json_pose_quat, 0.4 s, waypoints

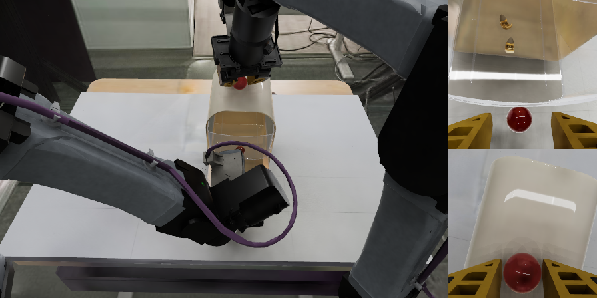R 355 -85 230, 42 8 -91, 20 -98 1, 27. L 214 -88 50, 69 -21 -70, -3 -96 26, 41. Camera -127 -63 559, 68 1 -73, 2 -100 0
{"right": {"position": [0.355, -0.085, 0.230], "rotation": [0.019, -0.971, -0.099, -0.217], "gripper": 0.027}, "left": {"position": [0.214, -0.088, 0.050], "rotation": [0.129, 0.920, 0.034, 0.368], "gripper": 0.041}}

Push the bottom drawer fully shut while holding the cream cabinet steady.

{"right": {"gripper": 0.000}, "left": {"position": [0.228, -0.087, 0.053], "rotation": [0.147, 0.892, 0.062, 0.422], "gripper": 0.042}}
